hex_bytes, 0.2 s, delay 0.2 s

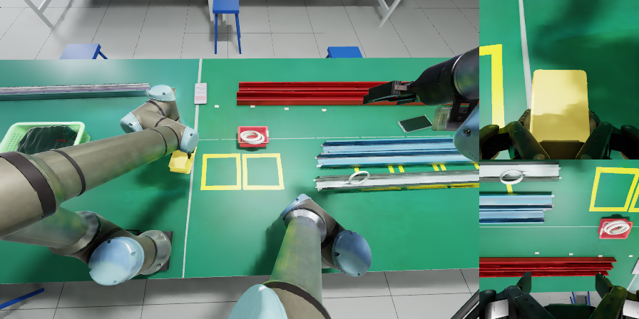R 370 342 307, -3 88 48, -100 -2 -2, 88. L -264 728 316, -4 95 -30, -99 0 14, 77. Camera 771, 1 93 38, 100 -1 0

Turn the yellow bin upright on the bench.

80080080080080080000083080376F8117E2816947
